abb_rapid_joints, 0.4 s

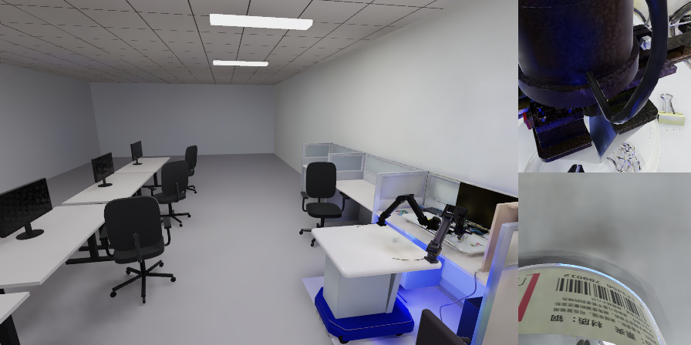R joints 26 123 109 -72 7 15, 400 -143 78, 7 -9 -99, 16 -98 10, 0. L joints -68 121 72 31 -51 -16, 342 -124 134, 95 -23 -22, -23 -97 4, 0. Camera -1530 -1746 1122, 14 96 -24, 99 -14 0
T_ROB_R: MoveAbsJ [26.2,123.5,108.5,-71.8,7.1,15.1], vmax, fine, tool0;
T_ROB_R: g_MoveTo 0.0;
T_ROB_L: MoveAbsJ [-67.7,120.6,72.0,31.0,-50.7,-16.0], vmax, fine, tool0;
T_ROB_L: g_MoveTo 0.0;

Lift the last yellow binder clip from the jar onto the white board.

T_ROB_R: MoveAbsJ [25.8,118.9,100.2,-59.7,3.8,24.0], vmax, fine, tool0;
T_ROB_L: MoveAbsJ [-67.8,121.3,71.2,29.5,-49.8,-15.8], vmax, fine, tool0;
